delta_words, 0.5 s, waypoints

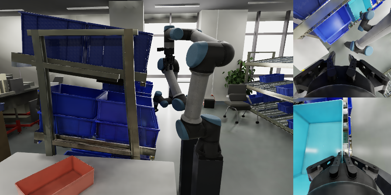R 58 602 1843, -24 89 39, 97 26 -1, 3. L 171 64 1293, 4 99 14, 62 -14 77, 50. Camera 718, 0 22 98, 100 0 0

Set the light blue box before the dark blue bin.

R left 1 down 8 away 1 tipaway 0 close 3 L right 0 tipaway 0 open 1
